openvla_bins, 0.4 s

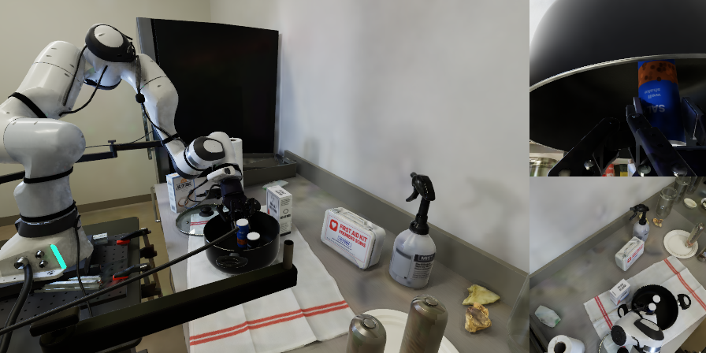R -76 169 881, 28 92 -27, 91 -16 39, 38. Camera 564, 0 -93 -36

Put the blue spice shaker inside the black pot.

128 128 128 129 128 128 1
